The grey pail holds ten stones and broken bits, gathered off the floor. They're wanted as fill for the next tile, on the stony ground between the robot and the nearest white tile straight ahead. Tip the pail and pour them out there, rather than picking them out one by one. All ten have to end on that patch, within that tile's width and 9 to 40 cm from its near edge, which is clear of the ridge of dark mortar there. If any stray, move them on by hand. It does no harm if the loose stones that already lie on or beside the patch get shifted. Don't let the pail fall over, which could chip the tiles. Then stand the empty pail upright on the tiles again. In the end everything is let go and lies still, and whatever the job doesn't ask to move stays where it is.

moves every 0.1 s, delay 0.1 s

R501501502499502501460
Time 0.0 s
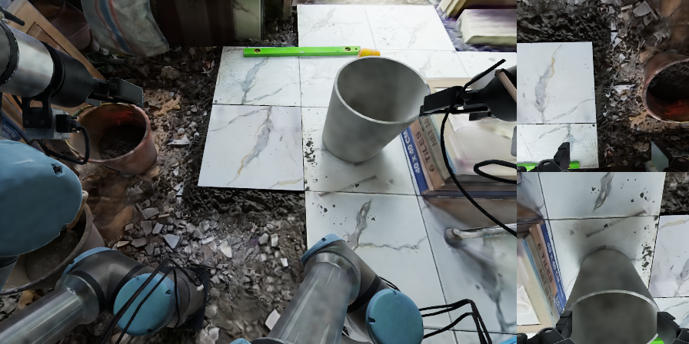C564 R590591323502589546400498508088 L429589331503587549400501505087

R502502503498503502460
R506506508496508504460
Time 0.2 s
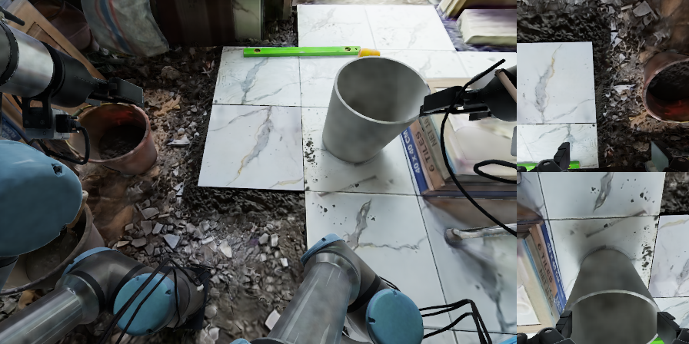C564 R590591323502589546400497509088 L429589331503587549400501505087

R509509512494513505490
R513514518490520508474
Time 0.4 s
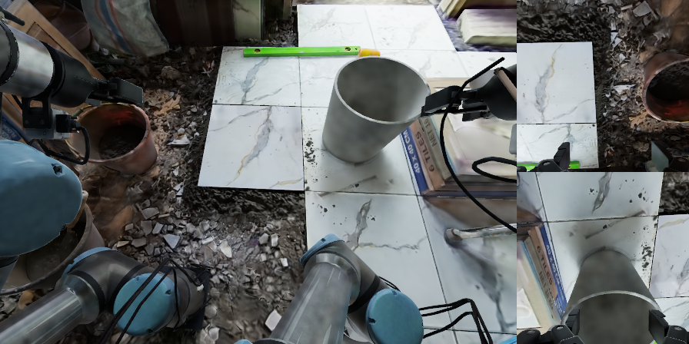C564 R591592324502590544401496512061 L429589331503587549400501505087

R516519522488525511488
R519523526485530513500
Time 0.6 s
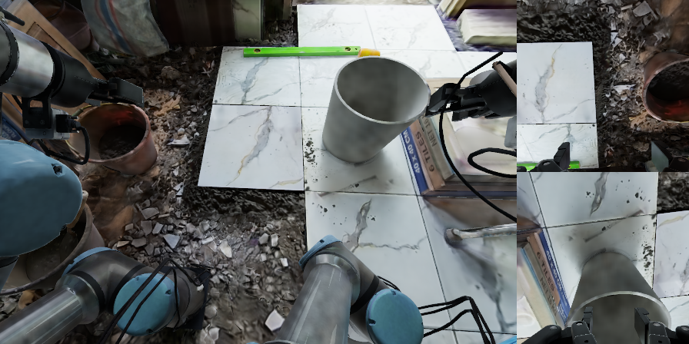C564 R592594326502592540403493521048 L429589331503587549400501505087

R520526528484533514500
R521528529483535515500
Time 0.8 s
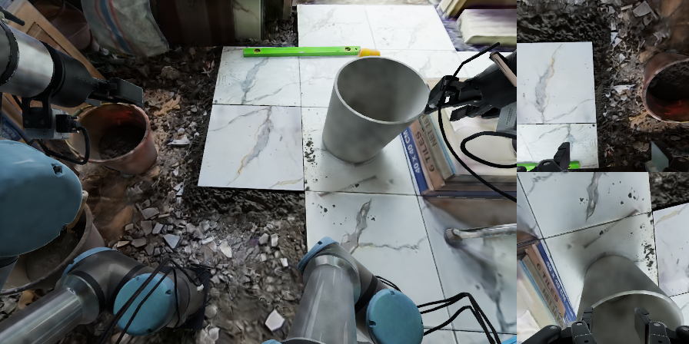C564 R595596329501594534407489534048 L429589331503587549400501505087

R521530529482535515500
R521532529482536516500
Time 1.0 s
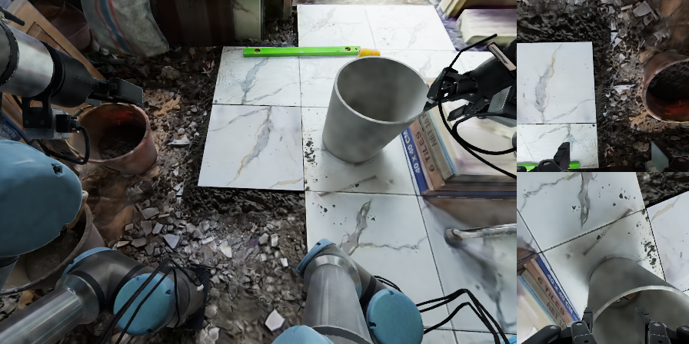C564 R597600333500596527414486548048 L429589331503587549400501505087

R520533529481536516500
R519535528482536516500
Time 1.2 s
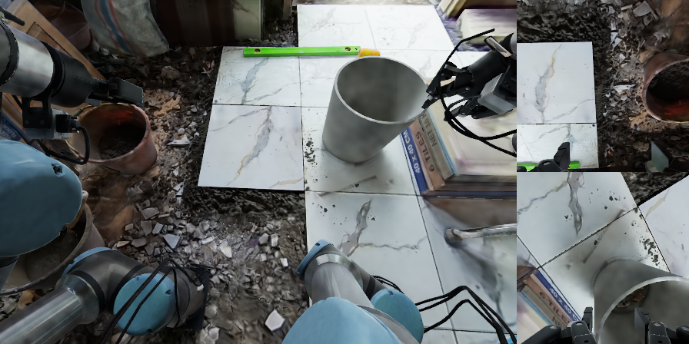C564 R600604336497598520423485562048 L429589331503587549400501505087

R519537528482535515500
R517538526484531513500
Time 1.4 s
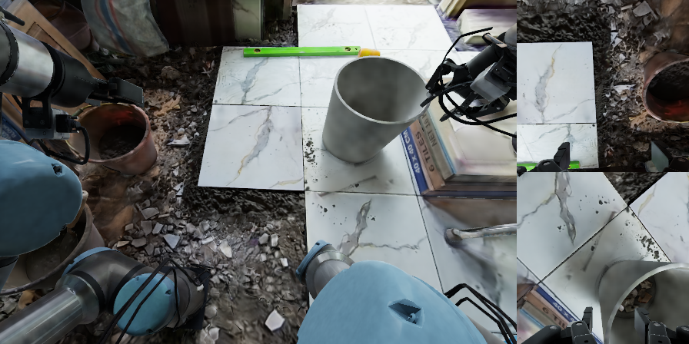C564 R602608340492599513434485574048 L429589331503587549400501505087

R516538524486527512500
R513533519490519508500
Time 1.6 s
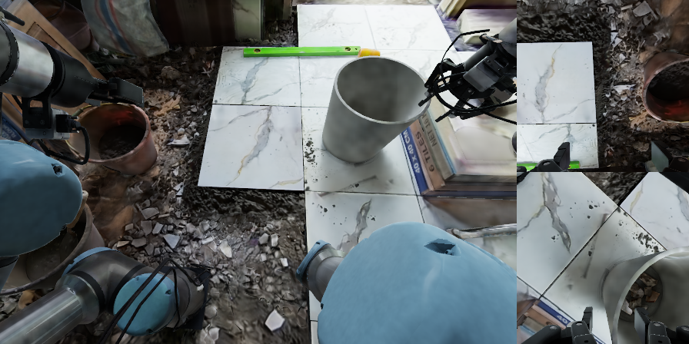C564 R604613343488599508445487583048 L429589331503587549400501505087

R511529515494512505500
R507520510497506503500
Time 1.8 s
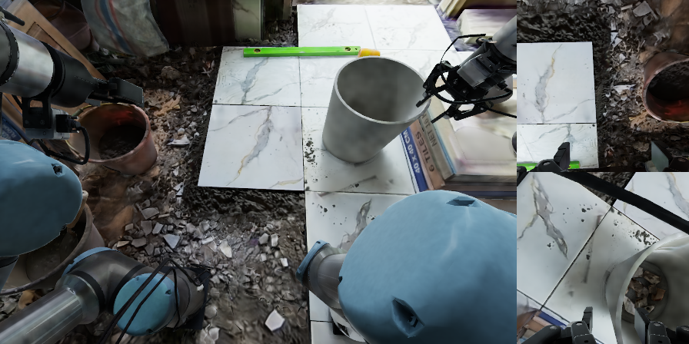C564 R605617345485599504452489587048 L429589331503587549400501505087

R505512507499503501500
R503507504
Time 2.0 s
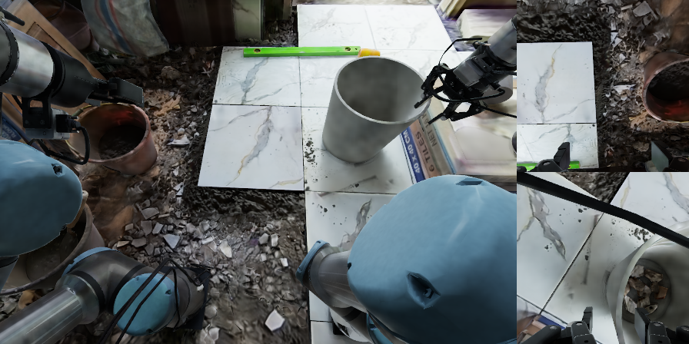C564 R606619346485599504454489588048 L429589331503587549400501505087

R502504502
R501502501
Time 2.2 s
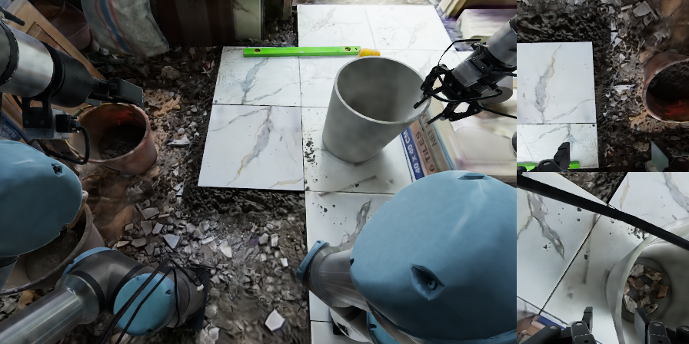C564 R606620347485599504454489588048 L429589331503587549400501505087

hold
hold
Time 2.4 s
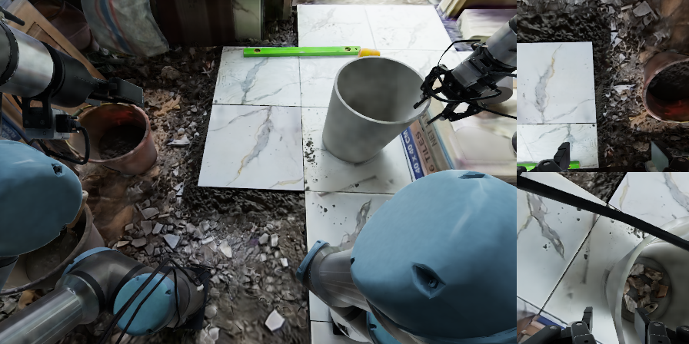C564 R607620347485599504455489588048 L429589331503587549400501505087

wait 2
R500505501
R501509503
R500522505
R500534507
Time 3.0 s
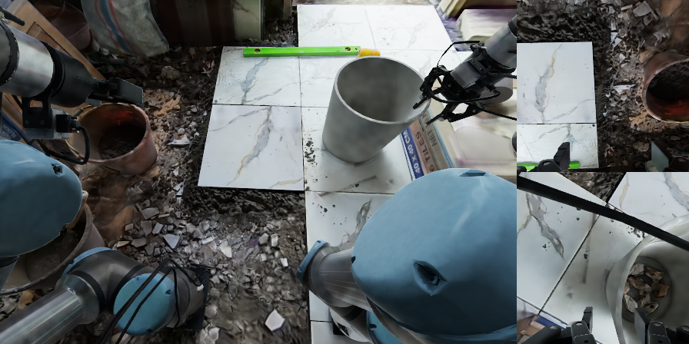C564 R607621347485599504455489588048 L429589331503587549400501505087

R499543507
R498550507
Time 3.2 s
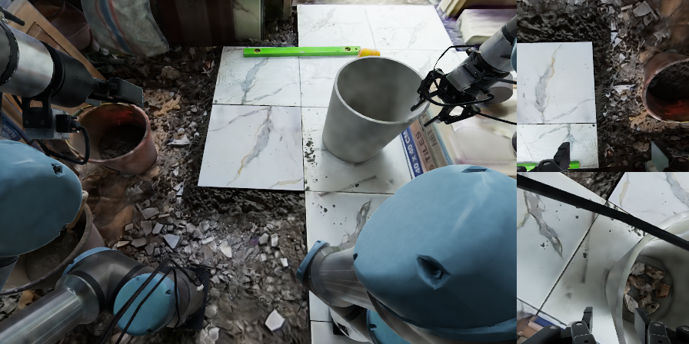C564 R607626348485599504455489588048 L429589331503587549400501505087

R498547506
R497542504
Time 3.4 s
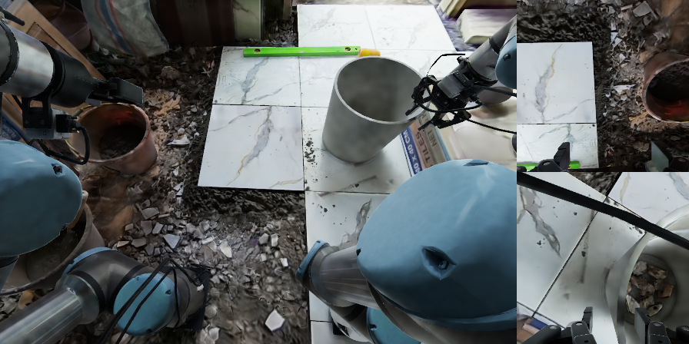C564 R607632349485599504455489588048 L429589331503587549400501505087

R497533503
R498527502
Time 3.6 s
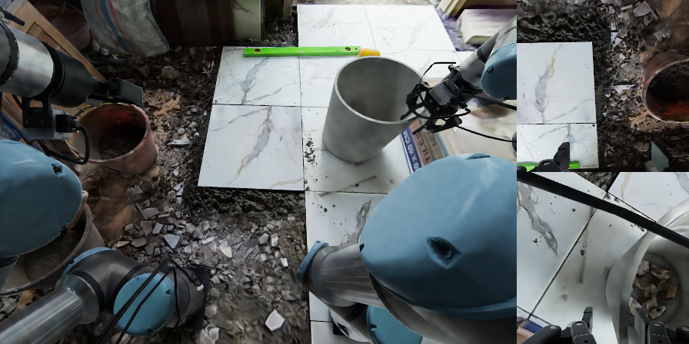C564 R607637349485599504455489588048 L429589331503587549400501505087

R498519502
R499514502
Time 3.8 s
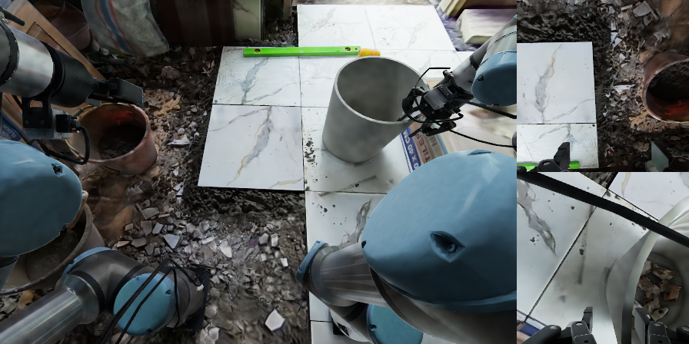C564 R606640349485599504455489588048 L429589331503587549400501505087

R499509501
R499505501
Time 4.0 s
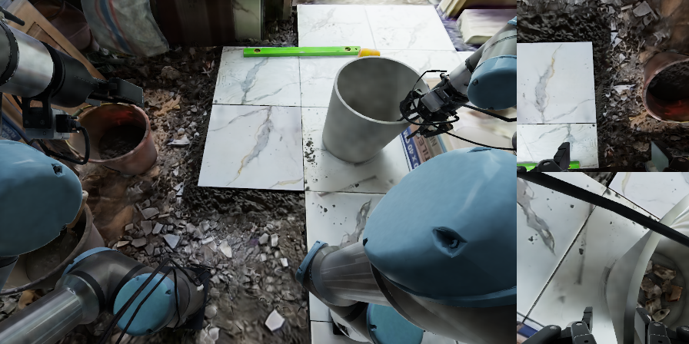C564 R606641350485599504455489588048 L429589331503587549400501505087

R499503500
hold
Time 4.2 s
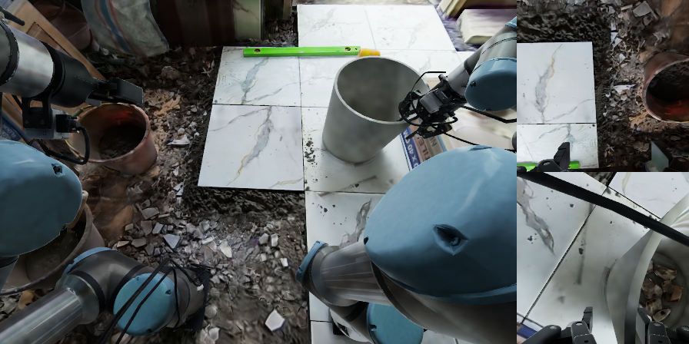C564 R606642350485599504455489588048 L429589331503587549400501505087

hold
R499501500
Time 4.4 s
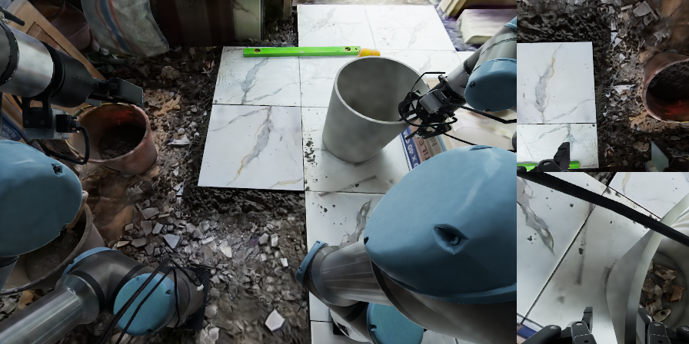C564 R606642350485599504455489588048 L429589331503587549400501505087

R499502501
R499503501
R499503501
R500504501
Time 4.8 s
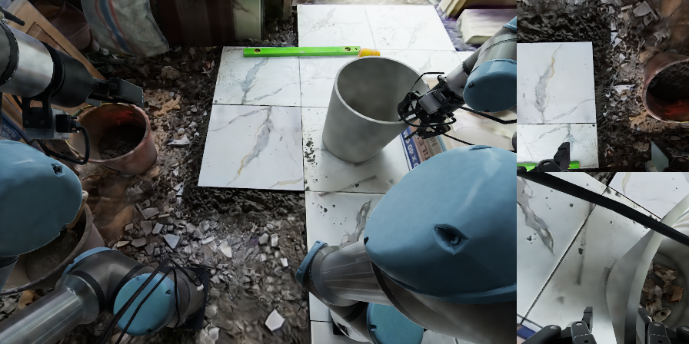C564 R606643350485599504455489588048 L429589331503587549400501505087

R500504500
R500504500
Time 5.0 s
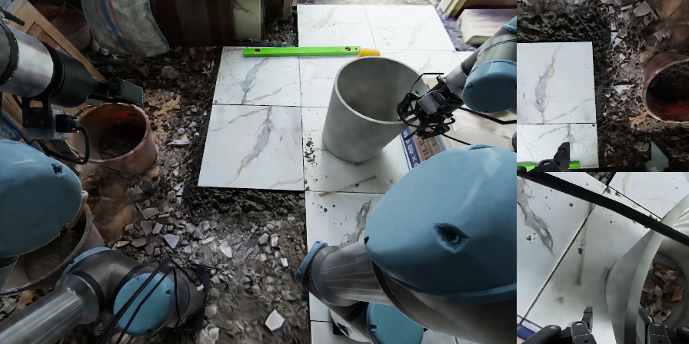C564 R606643350485599504454489588048 L429589331503587549400501505087

R500504500
R500504500
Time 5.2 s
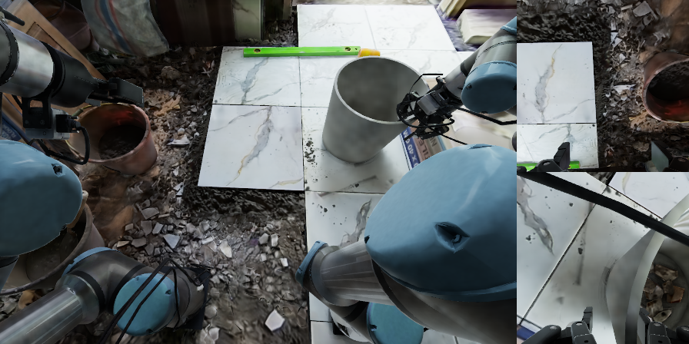C564 R606644350485599504454489588048 L429589331503587549400501505087

R500504500
R500504501
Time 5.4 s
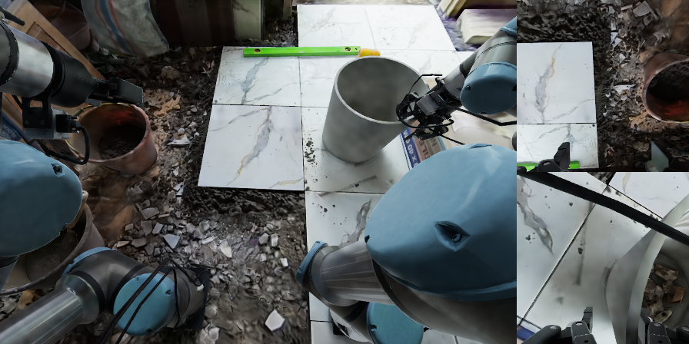C564 R606644350485599504454489588048 L429589331503587549400501505087

R500504501
R500500500
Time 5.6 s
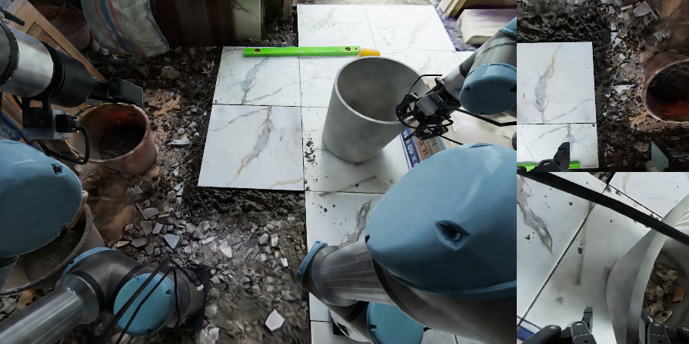C564 R606644350485599504454489588048 L429589331503587549400501505087

hold
R500499500
R500498499
R500497499
R500496499
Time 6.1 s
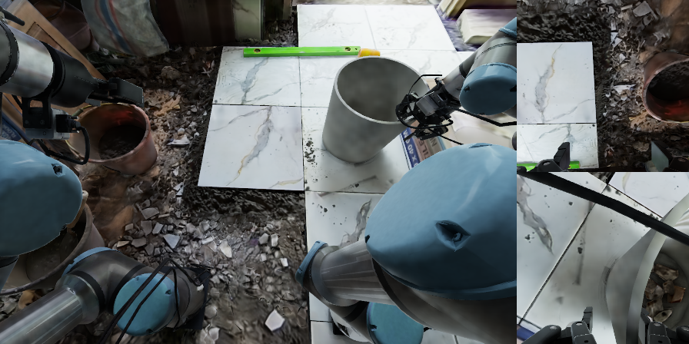C564 R606644350485599504455489588048 L429589331503587549400501505087

R500497500
R501497500
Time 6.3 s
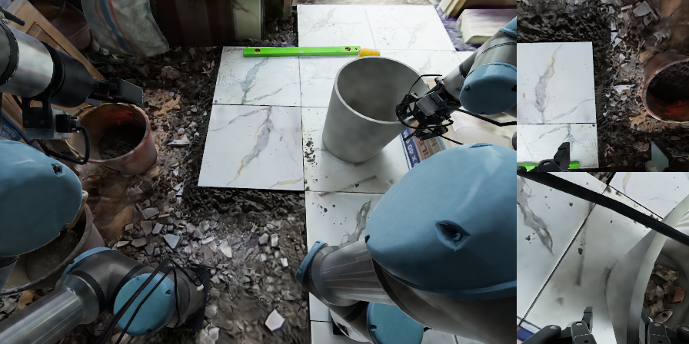C564 R606644350484599504455489588048 L429589331503587549400501505087

R501498500500500500460
R501498500500500500460
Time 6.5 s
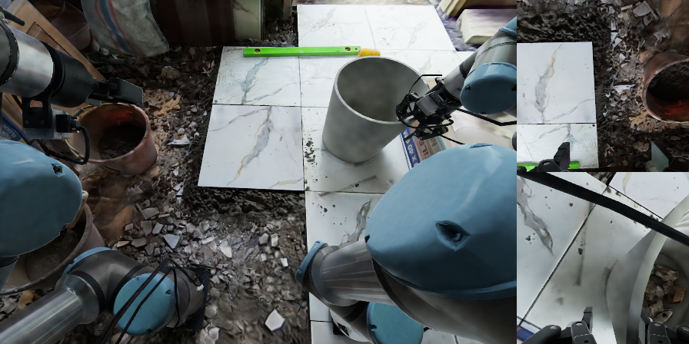C564 R606644350484599504455489588048 L429589331503587549400501505087

R501499500500500500460
hold
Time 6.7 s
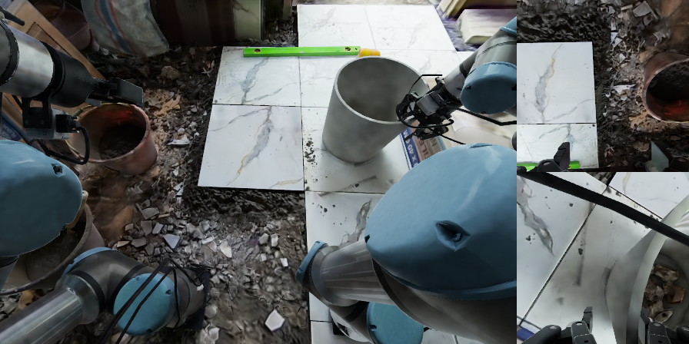C564 R606644350484599504454489588035 L429589331503587549400501505087

R500499500501500500465
R500500500500500500480
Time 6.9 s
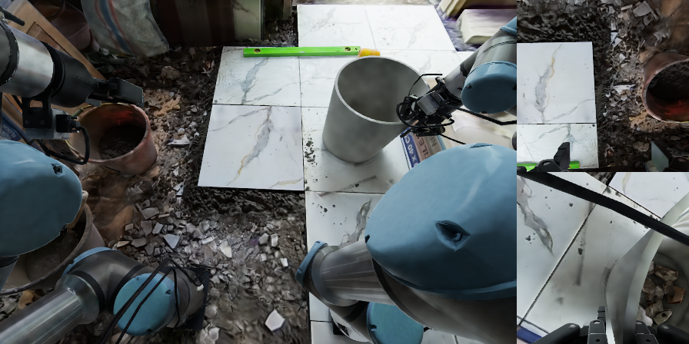C564 R606644350484599504454489588008 L429589331503587549400501505087

R500500500500500499492
R500501500500500500492
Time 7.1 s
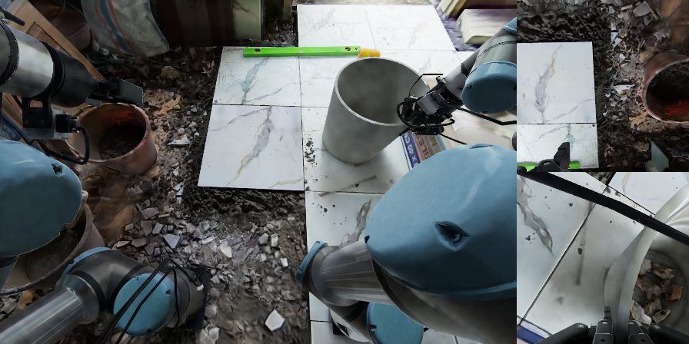C564 R606643350484599504454489588008 L429589331503587549400501505087

R500497500500500500493
R500493500500500500493
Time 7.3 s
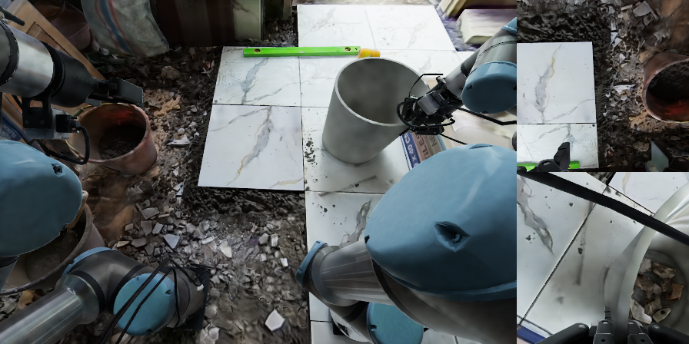C564 R606643350485599504454489588007 L429589331503587549400501505087

R498481498500500500493
R497470496
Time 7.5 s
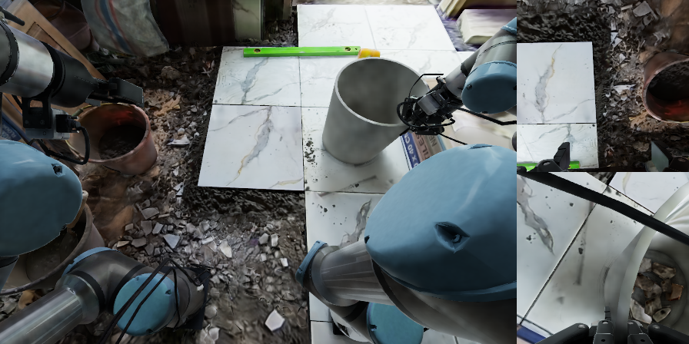C564 R606643349484599503454490588008 L429589331503587549400501505087

R494462491
R492459486
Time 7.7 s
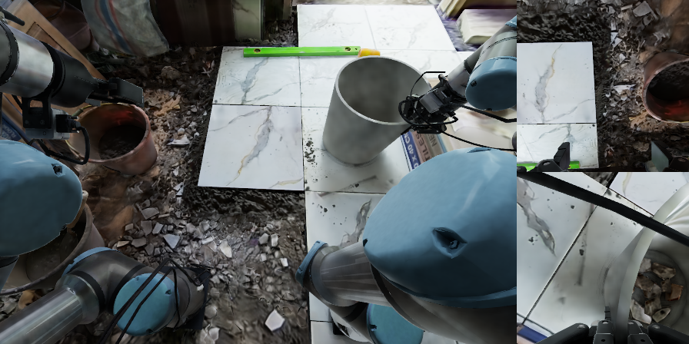C564 R606639349485599504454490588008 L429589331503587549400501505087

R491465485
R491473485
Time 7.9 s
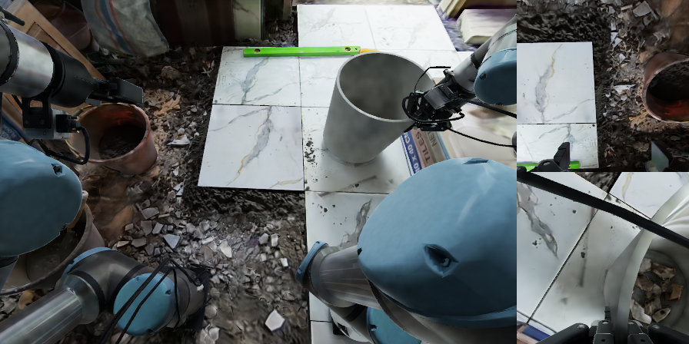C564 R605634347485599504455490588008 L429589331503587549400501505087

R494482489
R496489493
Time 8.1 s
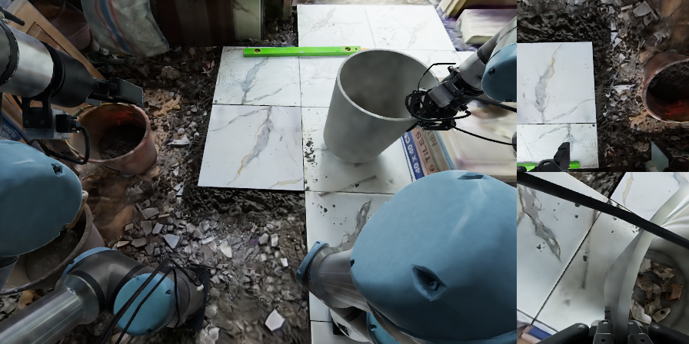C564 R604632345485599504455490588008 L429589331503587549400501505087

R498493497
R499496499
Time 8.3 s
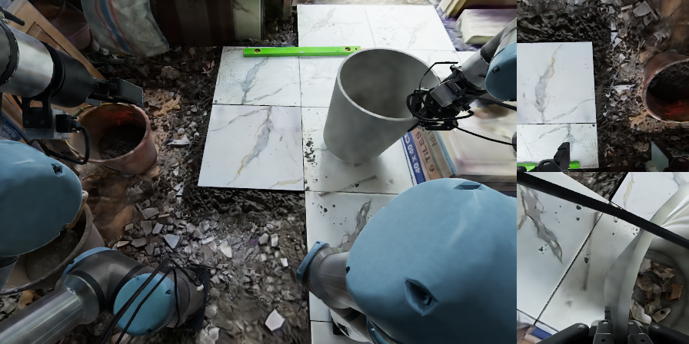C564 R603631344485599504455490588008 L429589331503587549400501505087

R499497500
R499498501
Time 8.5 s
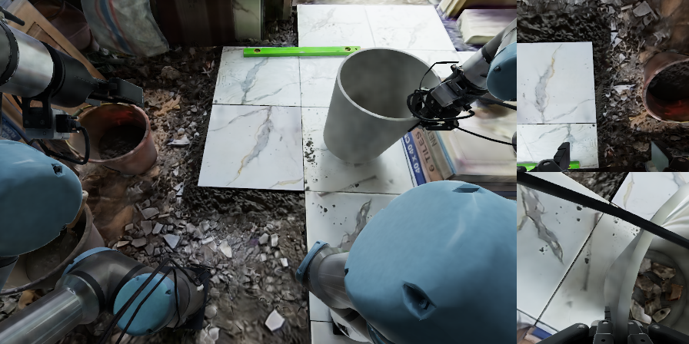C564 R603630344485599504455490588008 L429589331503587549400501505087

R500498501
hold
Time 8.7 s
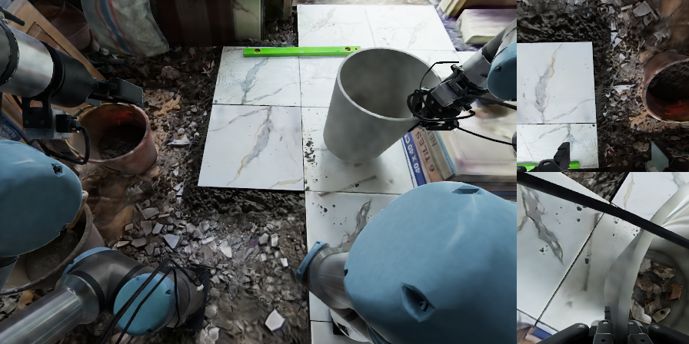C564 R603630344485599504454489588008 L429589331503587549400501505087

hold
hold
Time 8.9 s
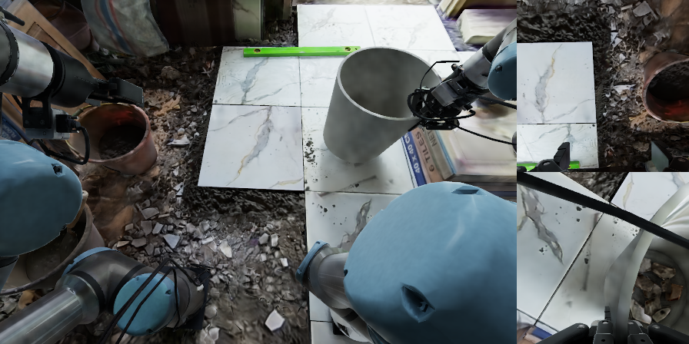C564 R603630344485599504454489588008 L429589331503587549400501505087

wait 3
R500501497499498500493
R500500494499497500493
R500498486499492500493
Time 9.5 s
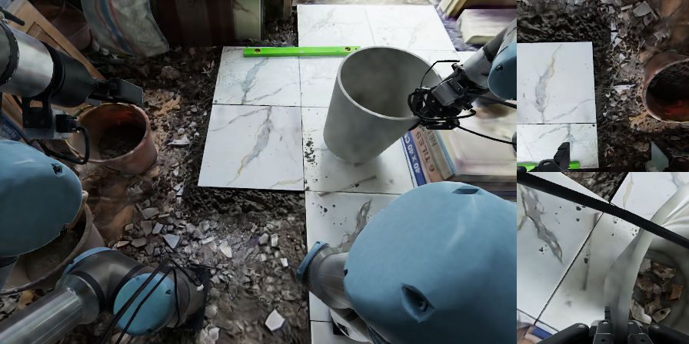C564 R603630344485599504454489588008 L429589331503587549400501505087

R500495478499488500493
R498489467498481499493
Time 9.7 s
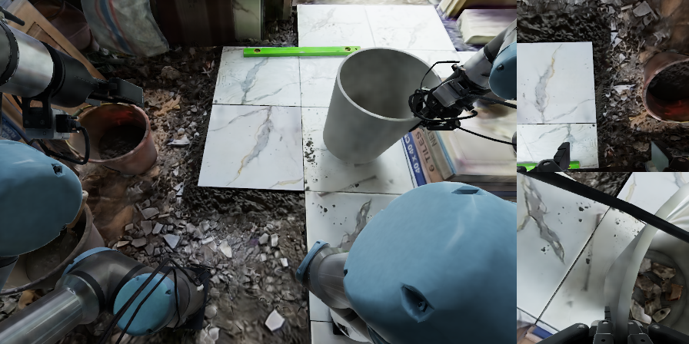C564 R603629342485599503451490586008 L429589331503587549400501505087

R496485459497476498493
R492478454494470495493
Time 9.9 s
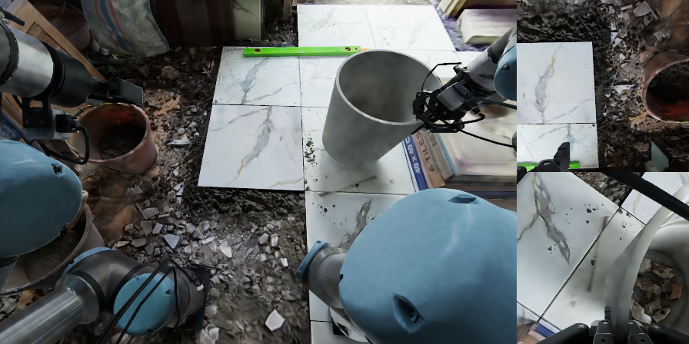C564 R603628338485599501444490582008 L429589331503587549400501505087

R488473452491467492493
R483468453489466489493
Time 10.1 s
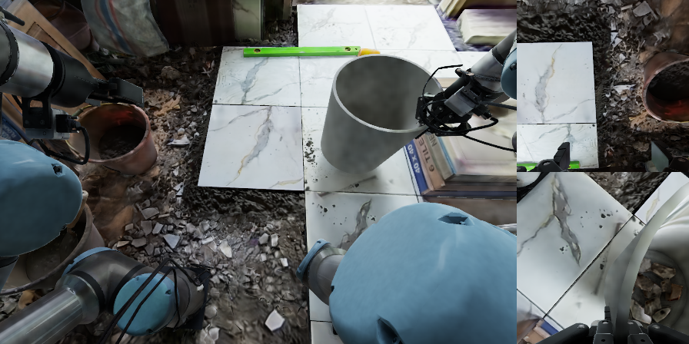C564 R602625333487599497434494575008 L429589331503587549400501505087

R479463457487466485493
R474460461486467482493
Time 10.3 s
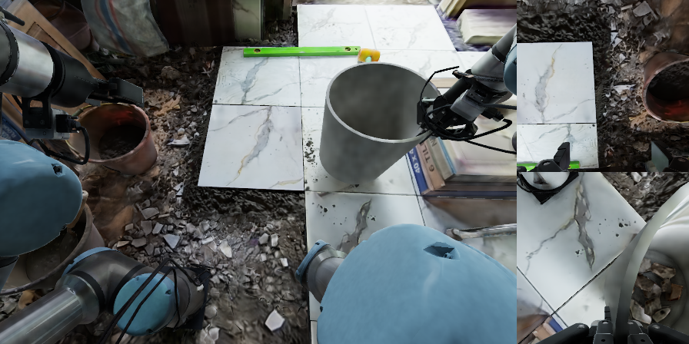C564 R600621327493599491424501564008 L429589331503587549400501505087

R470458465486468480493
R466459469486469477493
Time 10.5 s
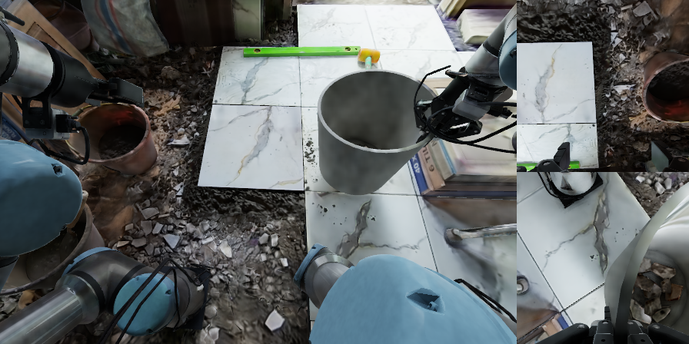C564 R597617323502599485416510553008 L429589331503587549400501505087

R463460472486470475493
R459465474487471473493
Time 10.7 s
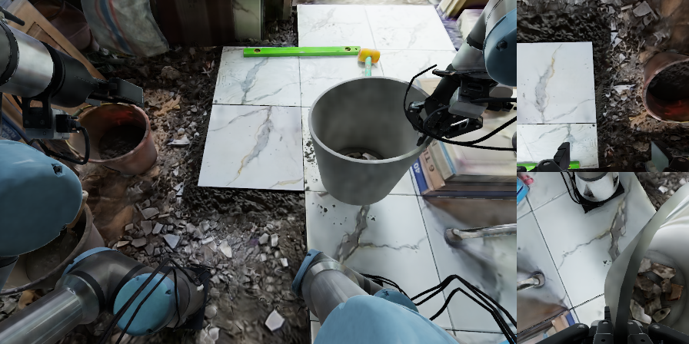C564 R593612319514597480411521541008 L429589331503587549400501505087

R456470476487473472493
R452478476488474470493
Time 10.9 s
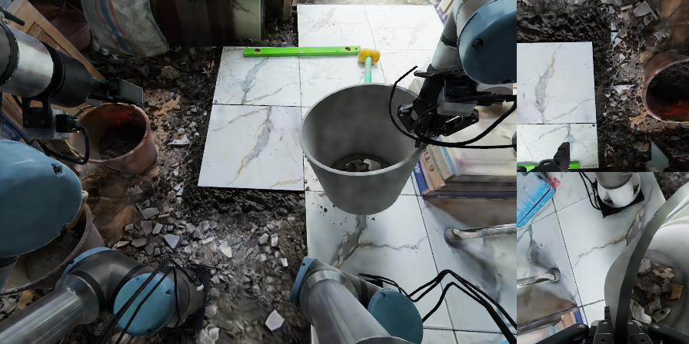C564 R587608316527593477410533529008 L429589331503587549400501505087

R450484477489475469493
R448492476490477467493
